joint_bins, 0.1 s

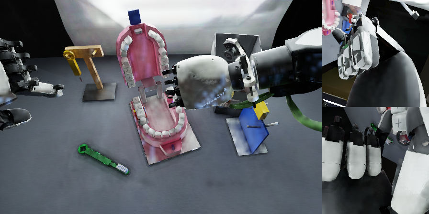R joints -23 -72 75 -96 38 -34, 480 -18 127, 18 11 -98, 8 -99 -10, 20, tips 39 94 68, 40 50 74, 25 72 4, 39 72 -9, 54 69 -26. L joints 74 -30 65 26 -82 54, 405 274 206, 0 -39 -92, 34 -87 36, 55, tips 28 -110 72, 31 -32 74, 17 -69 6, 32 -69 -7, 46 -70 -20. Camera 180 42 485, 59 3 -81, -1 -100 -5

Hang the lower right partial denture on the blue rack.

129 140 117 137 123 132 0 128 128 128 128 128 128 128 128 128 128 128 128 128 128 128 128 128 128 128 128 128 155 128 128 128 128 128 128 128 128 128 128 128 128 128 128 128
